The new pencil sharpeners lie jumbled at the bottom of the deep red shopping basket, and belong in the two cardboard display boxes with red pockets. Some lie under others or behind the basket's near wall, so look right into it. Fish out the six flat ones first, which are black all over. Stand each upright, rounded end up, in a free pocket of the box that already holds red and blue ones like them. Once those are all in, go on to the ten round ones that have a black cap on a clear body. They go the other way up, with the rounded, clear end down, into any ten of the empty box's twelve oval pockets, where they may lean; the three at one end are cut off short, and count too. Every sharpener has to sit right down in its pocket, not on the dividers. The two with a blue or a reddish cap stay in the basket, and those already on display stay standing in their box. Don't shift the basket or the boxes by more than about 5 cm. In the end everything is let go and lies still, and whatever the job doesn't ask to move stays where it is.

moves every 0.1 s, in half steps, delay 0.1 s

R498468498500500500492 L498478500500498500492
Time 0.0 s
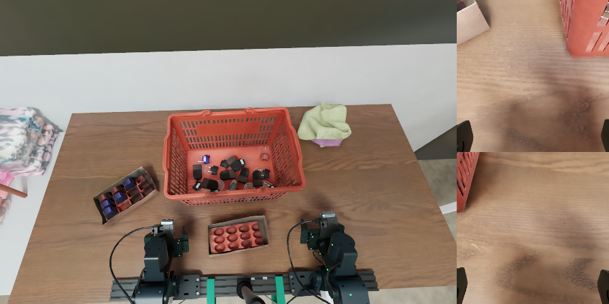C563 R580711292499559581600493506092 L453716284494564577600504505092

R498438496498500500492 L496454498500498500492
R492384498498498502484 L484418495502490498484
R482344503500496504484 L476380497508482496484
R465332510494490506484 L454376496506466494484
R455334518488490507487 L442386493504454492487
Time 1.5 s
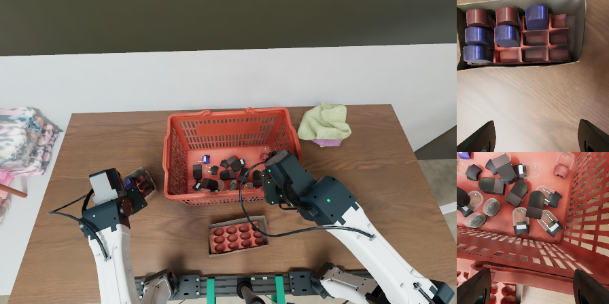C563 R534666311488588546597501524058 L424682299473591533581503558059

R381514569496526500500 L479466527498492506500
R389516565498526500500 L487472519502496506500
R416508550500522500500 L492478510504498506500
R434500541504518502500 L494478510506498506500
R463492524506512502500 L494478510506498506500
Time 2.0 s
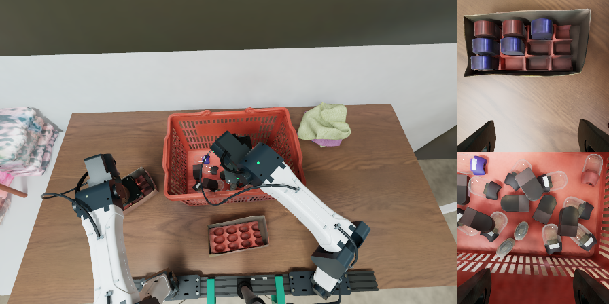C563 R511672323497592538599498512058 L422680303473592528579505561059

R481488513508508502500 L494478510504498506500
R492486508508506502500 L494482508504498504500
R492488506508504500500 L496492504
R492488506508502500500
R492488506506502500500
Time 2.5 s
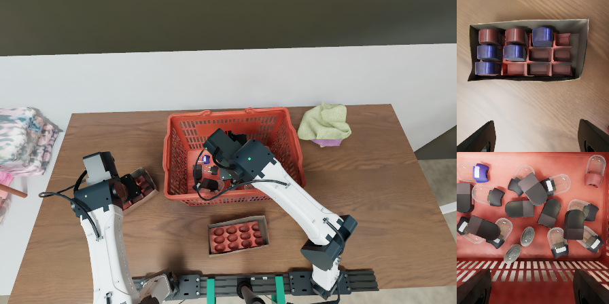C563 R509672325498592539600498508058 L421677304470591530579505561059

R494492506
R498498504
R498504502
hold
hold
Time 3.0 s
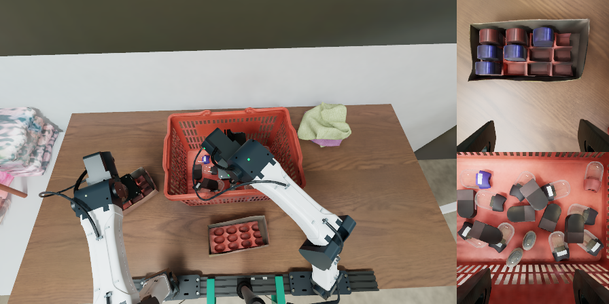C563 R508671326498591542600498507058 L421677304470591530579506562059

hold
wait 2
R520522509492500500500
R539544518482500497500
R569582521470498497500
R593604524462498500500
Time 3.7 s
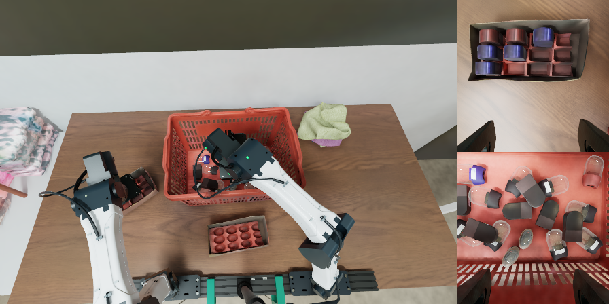C563 R511676327501593537600497506058 L421677304470591530579506562059

R602618507460494506500
R595608490463490516500
R569596481473488521500
R547590482479488521500
R521572485487490515500
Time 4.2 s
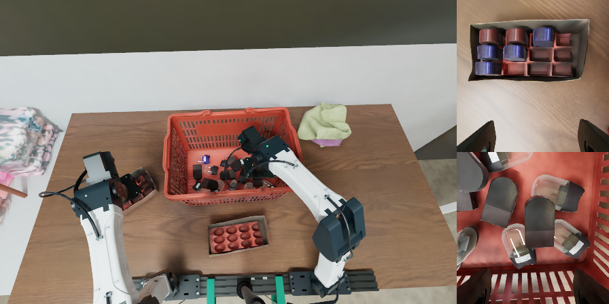C563 R532705331500599514600500503058 L421677304470591530579506562059

R507554486491492512500
R500526490496494510500
R502512490496494508500
R502506492498496508500
R502504492498496506500
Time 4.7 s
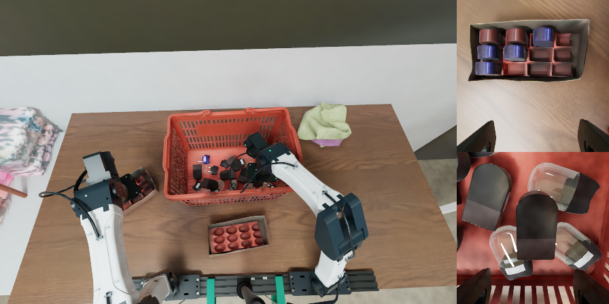C563 R532711330497599511600503506058 L421677304470591530579506562059

R504504492498498506500
R504502492498498506500
R504498494
R502492498
R500488500
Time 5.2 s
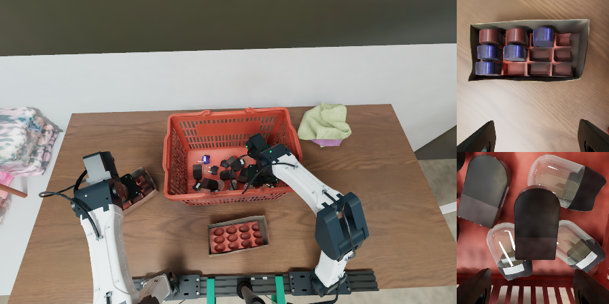C563 R532713329495599509600504507058 L421677304470591530579506562059

R498490502
R500494502
hold
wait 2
R502522508500504496500
R503542518500506492500
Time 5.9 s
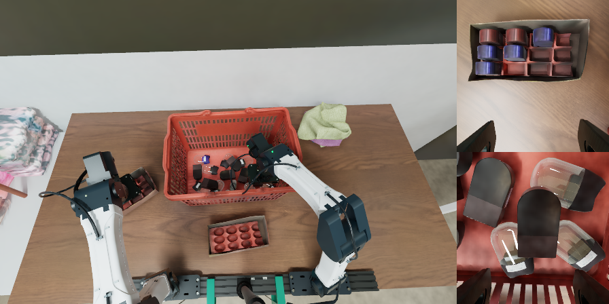C563 R532712329493599511600506508058 L421677304470591530579506562059

R505564514495506488500
R510586504485506485500
R510582498485504485500
R510566498487504487500
R508542500492504490500
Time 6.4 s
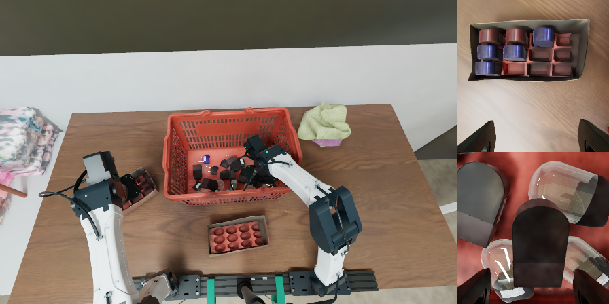C563 R531720331496600508600504507058 L421677304470591530579506562059

R508532500494504492500
R508526502496504492500
R506526502496504492500
R506526502496504492500
R506526502496504494500
R504520502496504494492
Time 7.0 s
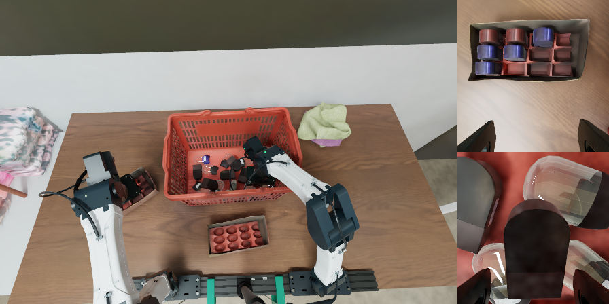C563 R532723331498600506600501506058 L421677304470591530579506562059

R502508504500502498492
R500500504502502500484
R498496504502500500484
R498496502500500500484
R498496502500500500484
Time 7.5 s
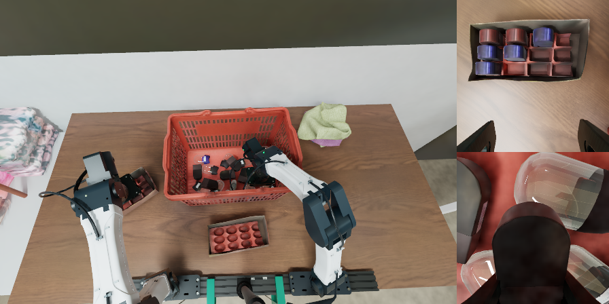C563 R533725331500600505600499505037 L421677304470591530579506562059

R498496502500500500484
R498498502500500500492
R498498500500498500492
R500500500500500500492
hold
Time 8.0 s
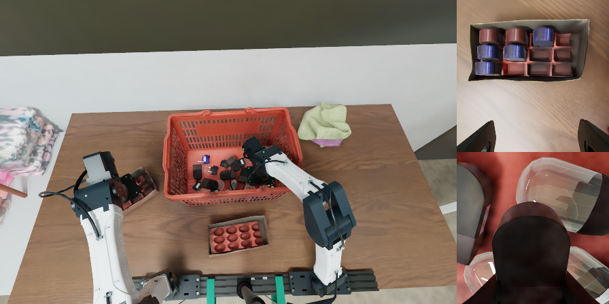C563 R533725331500600505600500505037 L421677304470591530579506562059

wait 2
R498472500500496500490 L524484505507496484529
R496446502502494502490 L548468508513492471529
R481406513510480508490 L581444516522486447514
R467376521517466515490 L607432521525482429500
R451354526529448521490 L625424526526478415500
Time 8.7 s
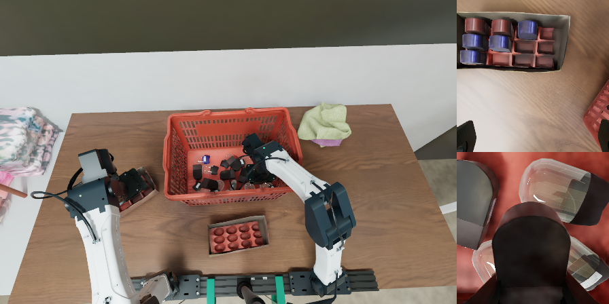C563 R532718332501600504600499508037 L427671304482592534575491565087

R439342529537434526490 L633424528522478407500
R431346521543422526490 L639424528515480403500
R425356513545414522490 L641422527507482398500
R424368502549410518490 L643420525499486396500
R420370500555410517490 L645418523493490396500
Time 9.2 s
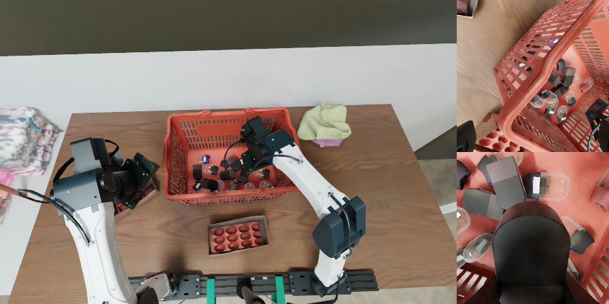C563 R521692339482595525587503550037 L452654310532583545545445570087

R425378487561410515490 L641428523486496403500
R427382477568410511490 L637440520480500411500
R436398455570412505490 L611466519481502433500
R441422441570416499490 L587488516484500453500
R441438431572420495490 L552504504483498471500
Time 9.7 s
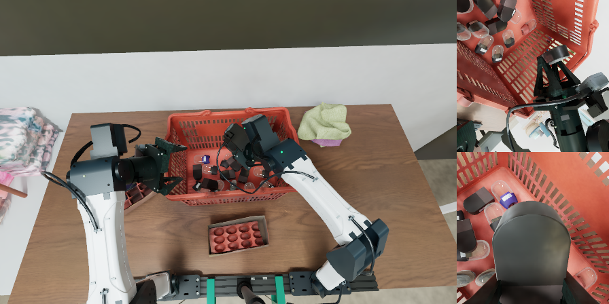C563 R509673340458577547556481581037 L474644316564564543518433572087

R443444427574424493490 L528512491483498481500
R443446423570434491490 L514506491488498489500
R446446421566442493490 L512508491492500492500
R451454432546458494490 L510508490494502494500
R463462444530472493490 L510508490494502494500
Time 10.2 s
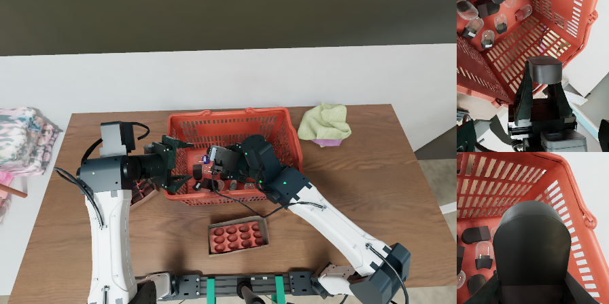C563 R496662330437553556521442579037 L478645317568561541511436576087

R478474463518484497490 L508502492
R491476478512492501490 L506500492
R499476486510496502490 L502498494
R501478486508496502490 L502498496
R499478486508496504490
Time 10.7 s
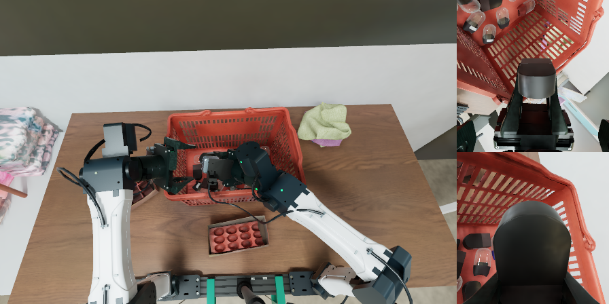C563 R492661326435552555513436576037 L479645316570560539510437577087

R499476484508494504490
R501480486506496504490
R503492488
R500504494
R498512498
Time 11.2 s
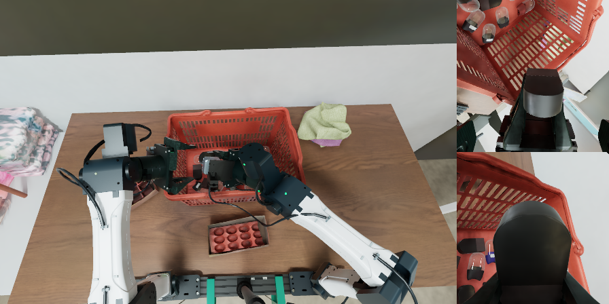C563 R492656325432548556513433573037 L479645316570559539510437577087

R498508500
R498506500
R498506500
R500504500
hold
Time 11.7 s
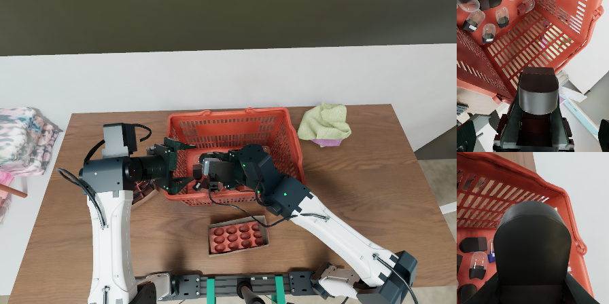C563 R492657324433549556513433574037 L479645316570559539510437577087

hold
L508512510502504498500
L517522521502506496500
L533532526502506496500
L543536526
L537532520494500496492
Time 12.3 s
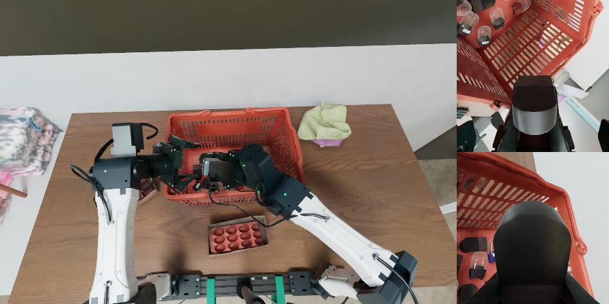C563 R492657324433549556513433574037 L483649319572557539513434574087

L525524513494496498492
L510514508496494502484
L500508504496494504484
L494504504498494504484
L494502504500496504485
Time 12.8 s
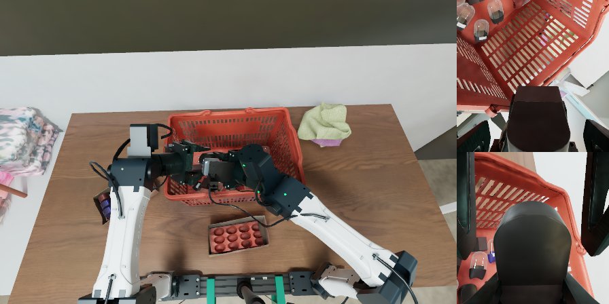C563 R492657324433549556513433574037 L488653321574557537512436576062

L494502504500496504490
L494500504
L494500502502498502484
L496498502502498502492
L498498502502500500484
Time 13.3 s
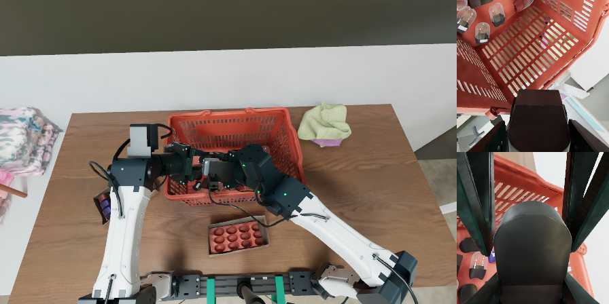C563 R492657324433549556513433574037 L487653321573558537512436576043

L498500502500500500484
L498500500500500500484
L500500502500500500484
L498500502500500500492
L498500502500500500492
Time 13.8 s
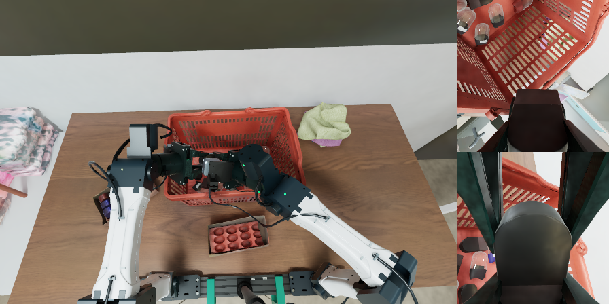C563 R492657324433549555513434574037 L487653321573558538512436576036

L500500500500500500492
hold
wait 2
R500500502500500500519
R500500502500500500519
R500500502500500500512
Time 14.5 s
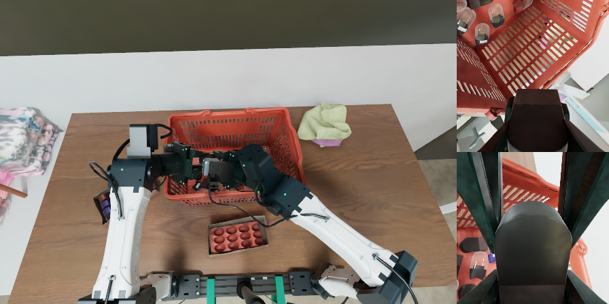C563 R492658324433549555513434574048 L487653321573558538512436576036

hold
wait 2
R522492491494504498500 L474490493502498504490
R547486482488506497500 L449480488504496508490
R558500509470522495500 L408470490515490525490
R558504543458536498500 L380466498526488539490
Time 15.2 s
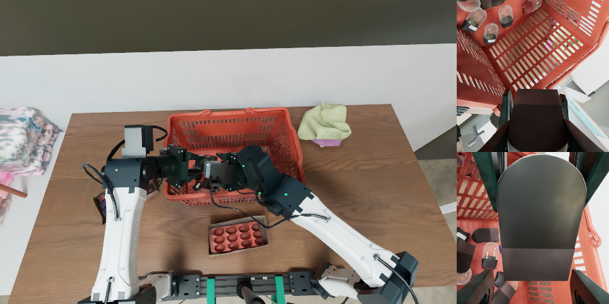C563 R496662322437557553510439579054 L483652319570561537511439579036

R541524574450546498500 L362484502527488555490
R524560587444550497500 L354498505525492565490
R518588583442554495500 L352520507517498573490
R520592579444556495500 L349536509508502576490
R521592571450558496500 L351560509498508576490
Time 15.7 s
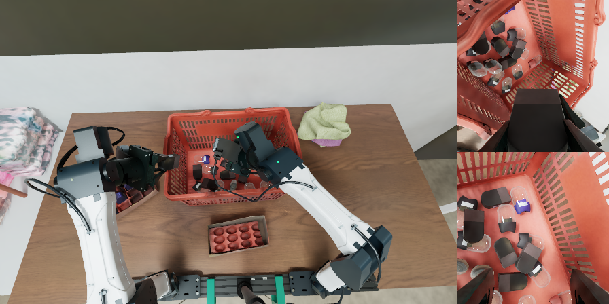C563 R504674335457580542532470590054 L457649317544574551524436573036

R521596567454560494500 L356574505492514578490
R519606559458558492500 L366590502485522575490
R519614557460558492500 L372606500481526571490
R516610549470548493500 L380626496473528565490
R510602545478540493500 L388634493467530563490
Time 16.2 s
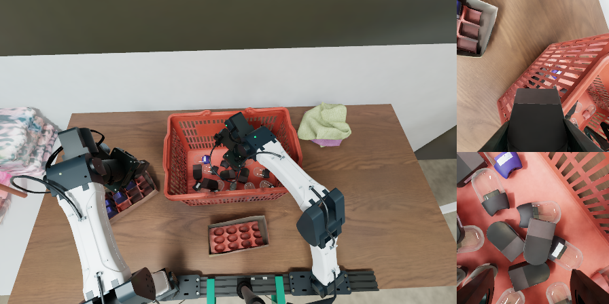C563 R507699347477594525561494579054 L432663319512588546554455571036

R503574532488526495500 L398638489463532556490
R499552524496516498500 L402640487464532552490
R499522518500510500500 L419634484466528542490
R501506514 L435626481468524535490
R504504510 L457600482475516523490
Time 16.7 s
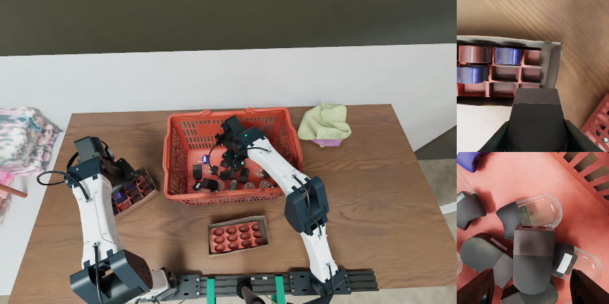C563 R508712351483597520571498570054 L417688320490594531576486564036

R504504510 L469582483481510515490
R504504510 L479552485488506509490
R504504510 L485532487490504506490
R502502508 L486522489492502504490
R502498506 L486520491494500504490
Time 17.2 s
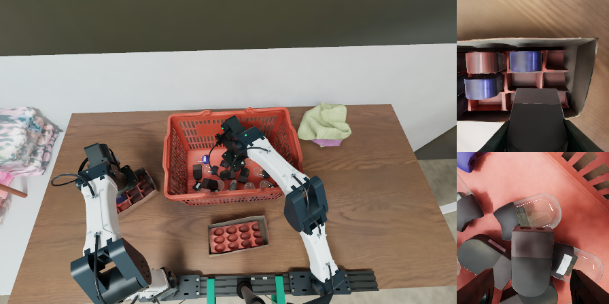C563 R508713351484597520572498569054 L414698318485595526580496560036

R500496504 L486520491494500502490
L486520491494500502490
L490516494494500502490
L494512496
L498506498
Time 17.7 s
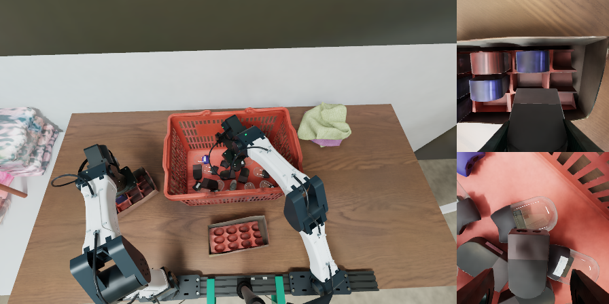C563 R508713352484596521573497569054 L412700318484596524580498560036

hold
hold
hold
R494500494502494490500 L496506500498496500490
R488500489503488478500 L490512500496492502490
R488500489505486472500 L488524505494494500490
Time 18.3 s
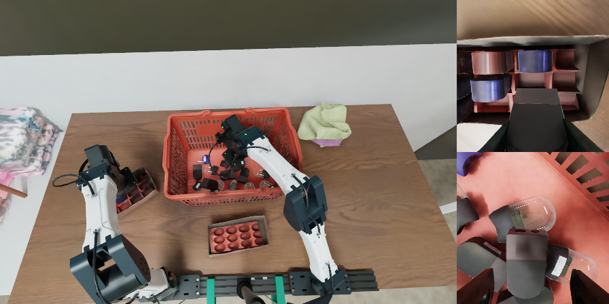C563 R508713352486597521573496569054 L412701317484596523580500560036

R479500487507482474500 L488530509494494500490
R482518497507486478500 L489534512496494498490
R492534510507492482500 L491534512496494498490
R499552514505496484500 L494532508496494498490
R497560514503498488500 L496534506494496496490
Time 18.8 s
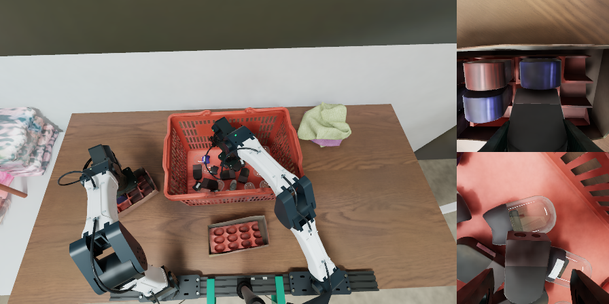C563 R507716353498597523568484572054 L410708319484597518580502560036

R496548508502496492500 L498528502494496496490
R496536502500496492500 L500524500494496496490
R496520496500496494500 L504514496496496496490
R496514494500496496500 L506508492496496496490
R494506494 L508504492496496494490
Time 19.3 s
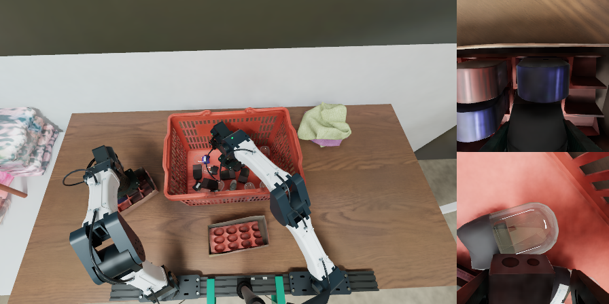C563 R508724355503597523567481571054 L409713319486598514580503560036

R494504494 L510504490496496494490
R494504492 L508504494496496494490
R494504492 L506504496498496496490
R494504492498496498492 L502508502
R496504490498496498492 L500510506
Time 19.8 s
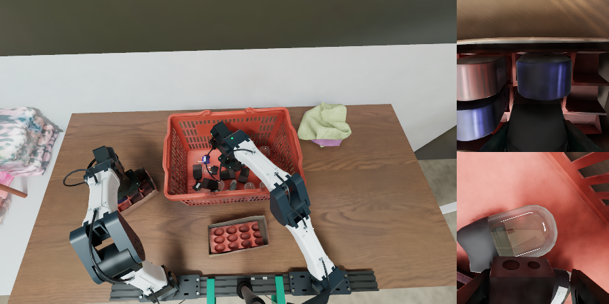C563 R507724355503597524567481571053 L410714319487598512580503560036

R496504492498496498484 L500508506
R500504494498498498484 L500502506
R500500498500500500484 L500496506
R500500498500500500484 L500496506
R500502498500500500492 L500496506
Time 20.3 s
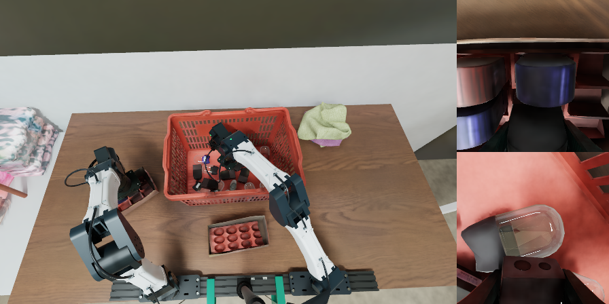C563 R507725355503597524566480573041 L410716318487599511580503560036

R500502498500500500492 L500496506
R500502498498500500492 L500496506
L500496506
L500496506
L500496506
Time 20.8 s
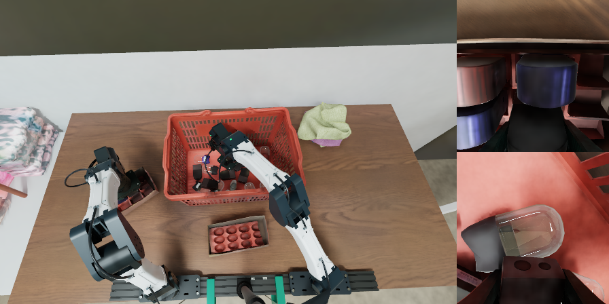C563 R507725355503597524566480573041 L410716318487599511579503561036

L500494506
L498494506
L498494504
hold
hold
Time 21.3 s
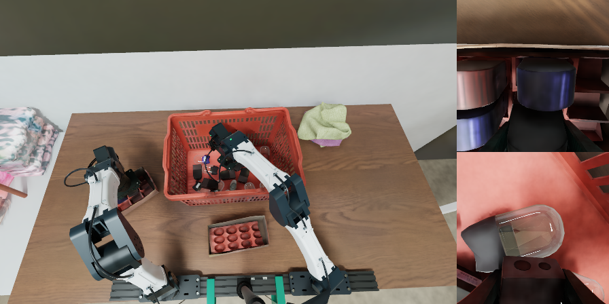C563 R507725355503597524566480573041 L409716319487598512579503562036

R498500500500500500514 L500504502
R500500502500500500514 L498510502
R498490500502500502509 L498514502
R496476498 L498514504
R496456494502498506500 L500512502
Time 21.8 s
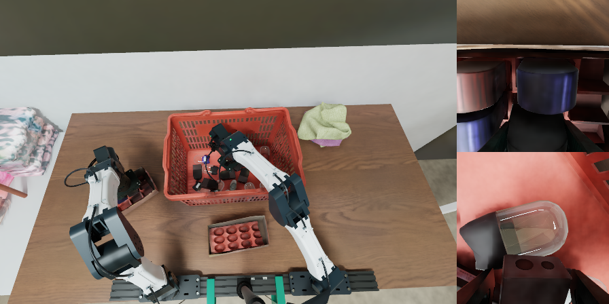C563 R507726354504597522566480573054 L409717319487599511578503562036

R497436488502498510500 L500508500
R492420490505498512500 L502508500498500500514
R490404494509498514500 L502508498498500500508
R490406498509498514500 L502506500
R490418500509498514500
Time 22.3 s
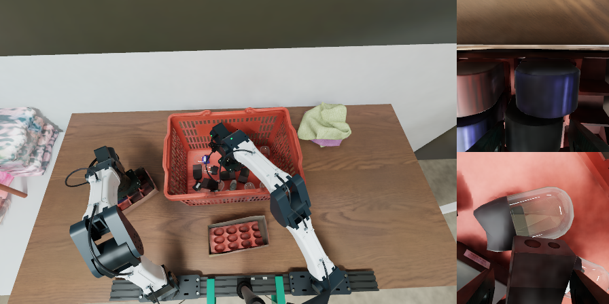C563 R508722351503598519565484574054 L409717320487599511578503562045

R490434504509498512500 L502478500
R494440504510500510500 L502452500
R494442504510500508500 L502412498502500502500
R496442506512500509500 L504384500508502506500
R496442506512500509500 L519356481519502517500
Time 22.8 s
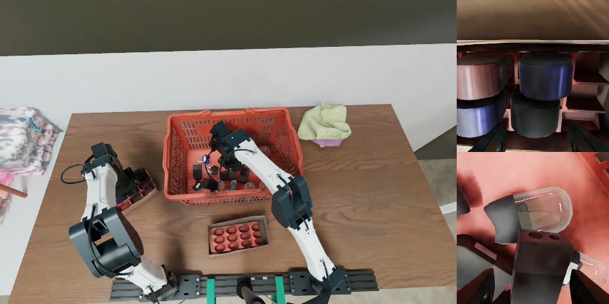C563 R507720350501598519565485574054 L409710319489599507578504562044

R496442506512500509500 L536332466529502525500
R496452504510500506500 L544332450533502530516
R498474502506500504500 L551354444529504529516
L542404448517502523509
R500510498 L534442454509500516500
